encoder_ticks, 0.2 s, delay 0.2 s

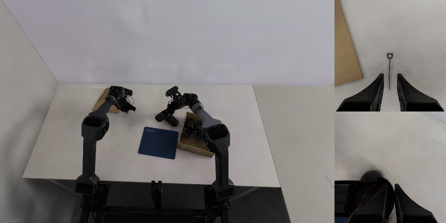R joints 19 123 -95 20 38 -32, 491 -76 109, 40 36 -84, 64 -77 -3, 9. L joints -8 132 -110 -3 63 12, 485 221 41, 9 -3 -100, -34 -94 0, 19. Camera -166 -36 1053, 54 -1 -84, 2 -100 2
2267,3445,964,2274,2475,1682,9,1955,3550,802,2014,2762,2184,19

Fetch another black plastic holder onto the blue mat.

2296,3355,1202,2639,2473,1115,0,1955,3550,802,2014,2762,2184,19
